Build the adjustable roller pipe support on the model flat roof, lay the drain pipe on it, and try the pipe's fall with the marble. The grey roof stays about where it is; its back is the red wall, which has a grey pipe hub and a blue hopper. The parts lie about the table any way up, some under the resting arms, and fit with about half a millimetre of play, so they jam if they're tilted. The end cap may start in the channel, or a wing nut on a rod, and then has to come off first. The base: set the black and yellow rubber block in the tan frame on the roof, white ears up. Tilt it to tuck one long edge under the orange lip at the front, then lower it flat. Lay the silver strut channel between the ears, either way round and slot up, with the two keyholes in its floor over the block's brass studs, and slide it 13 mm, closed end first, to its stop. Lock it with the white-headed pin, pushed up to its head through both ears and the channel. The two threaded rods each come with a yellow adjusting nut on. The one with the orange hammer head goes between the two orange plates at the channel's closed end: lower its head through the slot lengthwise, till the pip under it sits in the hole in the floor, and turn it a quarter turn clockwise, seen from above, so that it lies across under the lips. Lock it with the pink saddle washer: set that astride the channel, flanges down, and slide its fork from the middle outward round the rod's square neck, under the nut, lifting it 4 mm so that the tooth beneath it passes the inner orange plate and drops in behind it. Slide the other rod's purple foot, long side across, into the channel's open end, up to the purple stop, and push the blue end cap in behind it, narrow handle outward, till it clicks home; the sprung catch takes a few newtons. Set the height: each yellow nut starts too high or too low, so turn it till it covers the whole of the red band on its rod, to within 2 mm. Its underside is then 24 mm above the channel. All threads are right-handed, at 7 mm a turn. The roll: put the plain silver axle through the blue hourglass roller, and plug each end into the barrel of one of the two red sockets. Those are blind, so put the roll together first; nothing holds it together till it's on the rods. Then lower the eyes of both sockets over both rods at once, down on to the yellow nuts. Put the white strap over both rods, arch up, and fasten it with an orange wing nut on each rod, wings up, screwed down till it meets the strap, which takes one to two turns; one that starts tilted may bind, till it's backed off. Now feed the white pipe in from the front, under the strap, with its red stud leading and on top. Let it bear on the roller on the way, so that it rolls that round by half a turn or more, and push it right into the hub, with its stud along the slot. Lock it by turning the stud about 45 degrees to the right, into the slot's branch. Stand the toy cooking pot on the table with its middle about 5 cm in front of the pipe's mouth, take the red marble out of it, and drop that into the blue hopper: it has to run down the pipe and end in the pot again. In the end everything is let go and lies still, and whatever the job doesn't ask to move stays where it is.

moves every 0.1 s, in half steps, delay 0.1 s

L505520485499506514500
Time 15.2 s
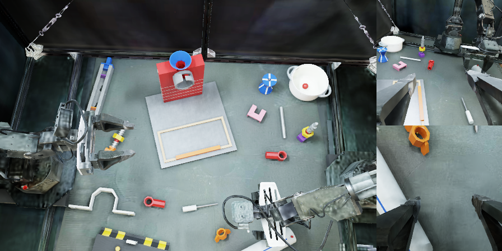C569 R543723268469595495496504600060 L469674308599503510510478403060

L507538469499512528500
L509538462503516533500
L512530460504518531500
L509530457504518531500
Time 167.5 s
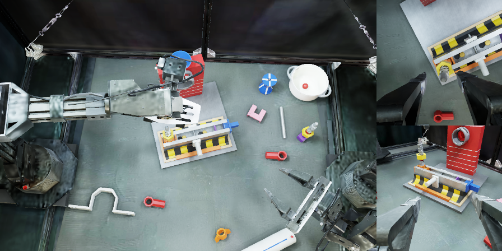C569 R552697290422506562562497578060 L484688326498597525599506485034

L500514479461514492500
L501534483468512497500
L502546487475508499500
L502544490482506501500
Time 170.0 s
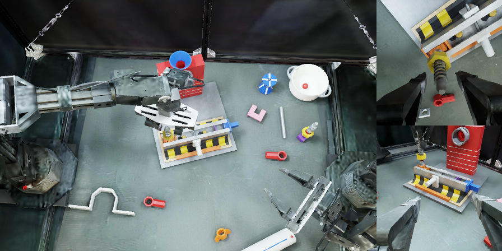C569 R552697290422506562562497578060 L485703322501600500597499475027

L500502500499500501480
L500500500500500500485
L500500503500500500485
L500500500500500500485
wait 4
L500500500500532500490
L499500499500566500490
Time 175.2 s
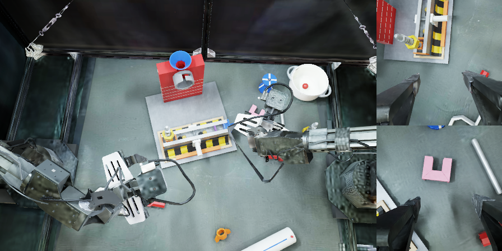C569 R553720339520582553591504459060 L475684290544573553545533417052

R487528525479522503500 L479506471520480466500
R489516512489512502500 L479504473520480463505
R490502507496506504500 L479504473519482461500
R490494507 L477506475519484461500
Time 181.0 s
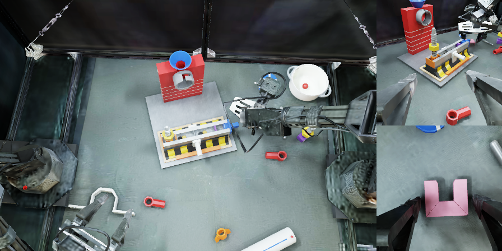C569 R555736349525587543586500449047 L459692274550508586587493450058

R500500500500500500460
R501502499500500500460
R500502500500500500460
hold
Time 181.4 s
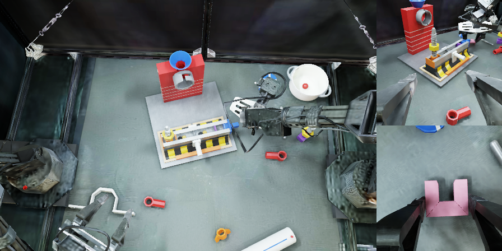C569 R555736349525587543586500449047 L459692274550508586587493450058

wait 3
R484474506501492504490
R470448511501486507490
R457444518501474507490
R448452520500466506490
R454476518497462500490
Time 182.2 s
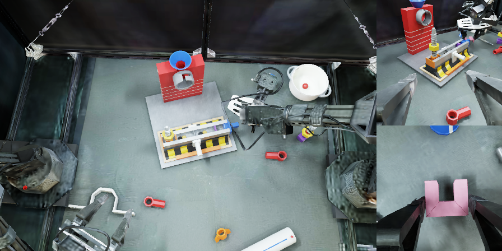C569 R551731351519587545592499462047 L459692274550508586587493450058

R460490515494460497490
R457486515496458498490
R453482513497458500490
R446474509497458503490
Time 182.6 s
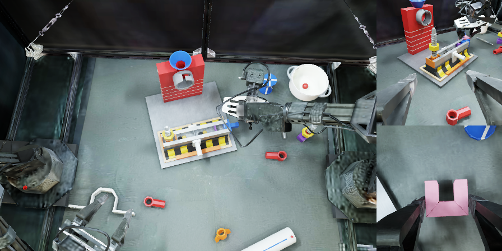C569 R546730352511588545599495484047 L459692274550508586587493450058

R445468504497456503490
R448466502497458503490
R450466499497458503490
R446458495497458503490
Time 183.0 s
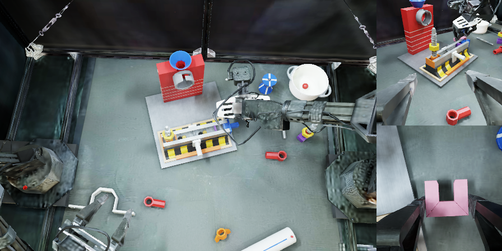C569 R539728352501590543599492515047 L459692274550508586587493450058

R442450493497458506490
R437446490497456508490
R436444485498456510490
R436444483498456510490
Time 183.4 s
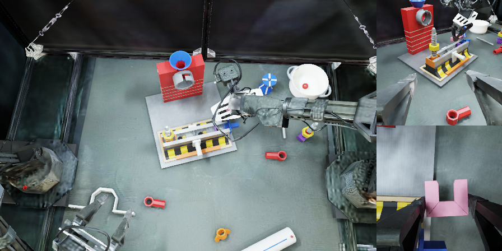C569 R532724350491592538591491541047 L459692274550508586587493450058

R437444478498456510490
R436448474498456510490
R436450471498454510490
R441454467497454508490
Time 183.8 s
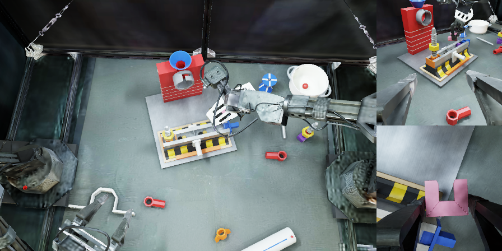C569 R526720347483593533578493562047 L459692274550508586587493450058

R442454466497456508490
R445460463497456508490
R447464462497456508490
R451468461497456508490
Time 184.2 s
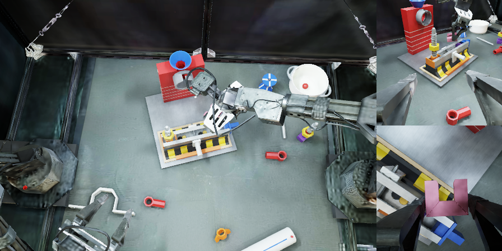C569 R519718342475594524558495581047 L459692274550508586587493450058

R451472461497456508490
R448474461495454507490
R447474459495454507490
R448476461495454507490
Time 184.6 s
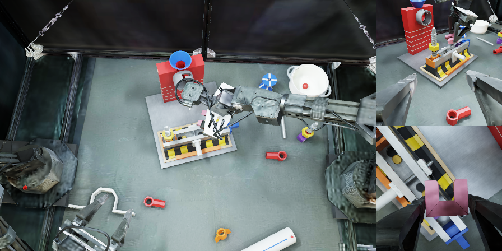C569 R513716335469594512529497596047 L459692274550508586587493450058

R449478462495456507490
R449476465495456507490
R447472465495456510490
R445470469497456511490
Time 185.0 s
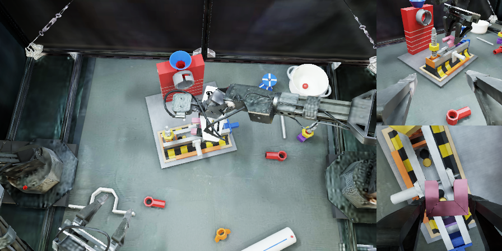C569 R507715331467594502505500600047 L459692274550508586587493450058

R441468470496456514490
R443476476496464514490
R447486480498474513490
R460488488499484511490
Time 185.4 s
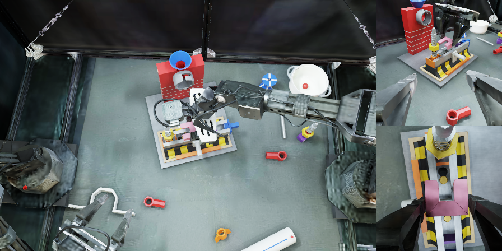C569 R499714327464593491479501598047 L459692274550508586587493450058

R474492489500492508490
R482496489498496507490
R485496489498498507490
R489498491
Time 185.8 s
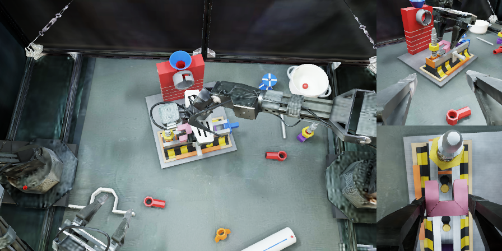C569 R498715327464593490476501597047 L459692274550508586587493450058

R492502488498498504490
R492504488
R493504490499498501490
R492500491
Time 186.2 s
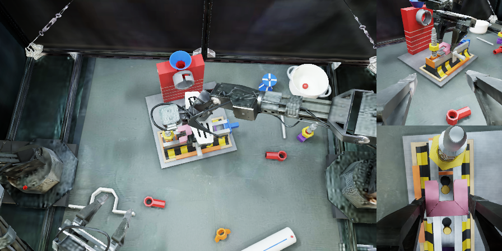C569 R498718326464593489476502597047 L459692274550508586587493450058

R491494490
R492492491
R492494491
R491492490
R491492490
R492494491
R495494491
R493494493
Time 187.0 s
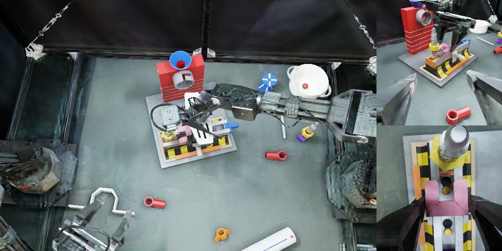C569 R498718325464592489475502597047 L459692274550508586587493450058

R496494498
R497494506
R498494507
R498496507
R497494506
R498496504
R500496503
hold
hold
R500496503
hold
R500496503
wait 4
R498498504
R497496511501500501490
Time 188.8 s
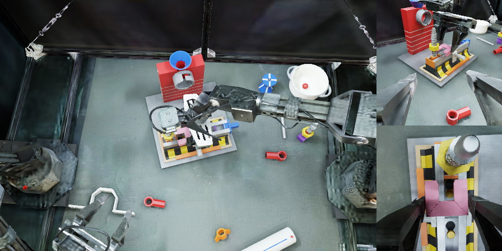C569 R497717325463592488475502597047 L459692274550508586587493450058

R498496510
R501504507
R501506504
R501506501
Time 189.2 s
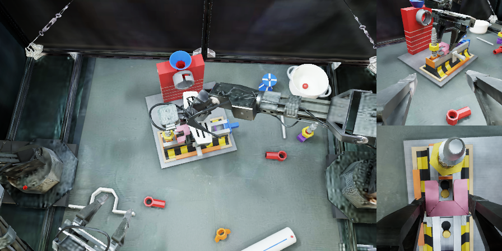C569 R496717326462592489475501597047 L459692274550508586587493450058

R500506500
R501506499
R503508500
R501508499
R501508501
R501506499
R501504499
hold
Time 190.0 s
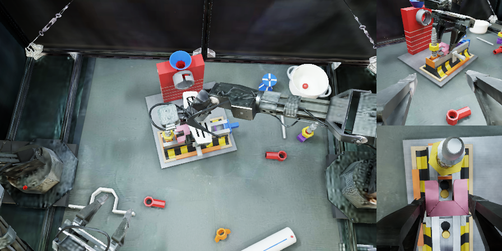C569 R496717326462592489475501597047 L459692274550508586587493450058

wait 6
R499506496
R497510494501500499490
R497510494
R497512494
R497514494
R499510493
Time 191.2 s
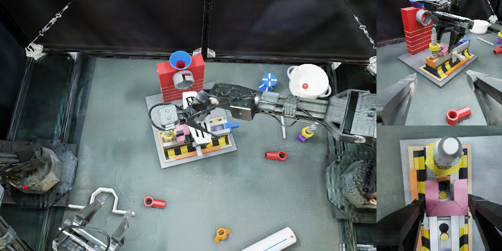C569 R496718327462592490475500597047 L459692274550508586587493450058

R500516494
R502518493
R502518493
R505518493
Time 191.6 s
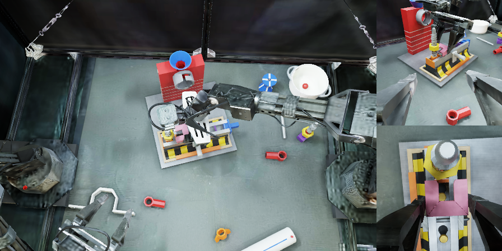C569 R495718327461591490476500597047 L459692274550508586587493450058

R505518493
R505518493
R503518492
R506518492
R505518493
R505518493
R502514493
R499512496501498499490
R497508497
R497510494
R499512493500498494490
R502514493500498494490
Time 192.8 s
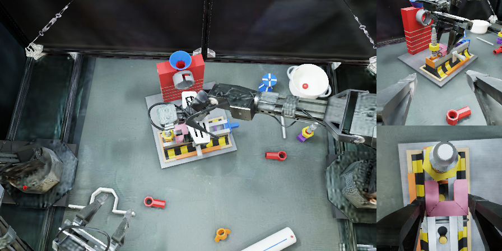C569 R495718327461591490476500597047 L459692274550508586587493450058

R505518490500498494490
R508520490500498494490
R508520490500498494490
R509520489499498493490
R506520489500498494490
R508520488500498494490
R508520490500498494490
R508520490500498494490
R508520490500498494490
R508518490500498494490
R505506490
R503494492502498496490
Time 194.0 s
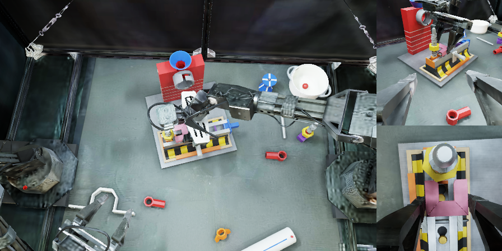C569 R495718327461592490476500597047 L459692274550508586587493450058

R503496492
R502496490
R503496489500498497490
R505498487
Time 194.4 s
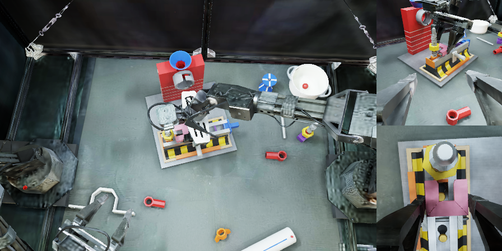C569 R495718327462592490476500597047 L459692274550508586587493450058

R505498490
R505498490
R503498489
R503498489
R502496487
R502500490
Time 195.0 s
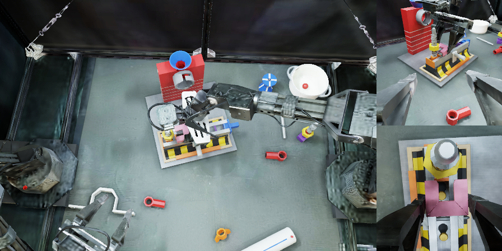C569 R496718327463592490476500597047 L459692274550508586587493450058

R502498493
R499498493
R500500494
R499498496
